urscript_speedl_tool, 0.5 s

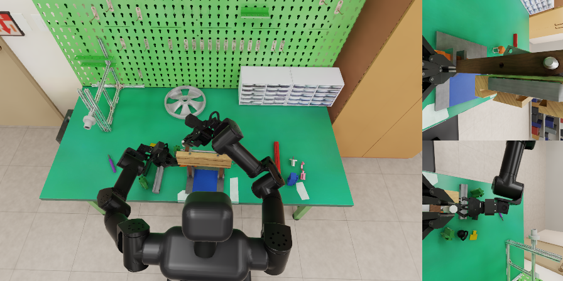R -127 1068 672, -73 68 7, 8 -1 100, 12. L -187 1289 669, 87 50 -6, -7 0 -100, 0. Camera 1428, 0 84 54, 100 0 0

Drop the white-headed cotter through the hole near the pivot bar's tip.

speedl(in_tool([-0.002, -0.001, 0.007, 0.00, 0.00, 0.00]), a=5) # right
rq_move(254) # right
speedl(in_tool([0.000, 0.000, 0.000, 0.00, 0.00, 0.00]), a=5) # left
rq_move(255) # left
